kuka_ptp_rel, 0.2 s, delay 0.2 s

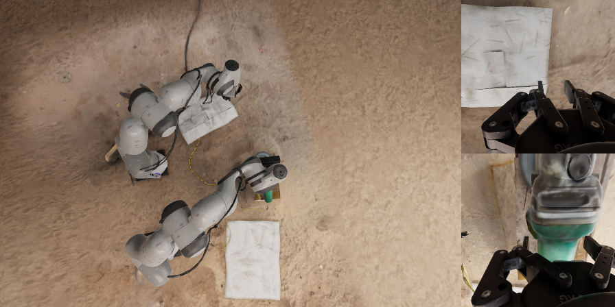R joints 31 38 -13 -87 10 124 112, 658 -1 133, -1 0 -100, 99 -11 -1, 87. L joints 19 27 9 -105 -6 132 102, 571 543 134, 0 -1 -100, 94 34 0, 39. Camera 431 -49 1406, 4 18 -98, 98 -22 0

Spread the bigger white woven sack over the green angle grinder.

R: PTP_REL {A1 0.05, A2 -2.19, A3 -0.31, A4 1.00, A5 -0.58, A6 -3.16, A7 0.24}
R: GRIP(87.6)
L: PTP_REL {A1 -2.52, A2 -3.05, A3 -0.04, A4 -4.10, A5 0.97, A6 1.29, A7 -5.20}
L: GRIP(37.7)
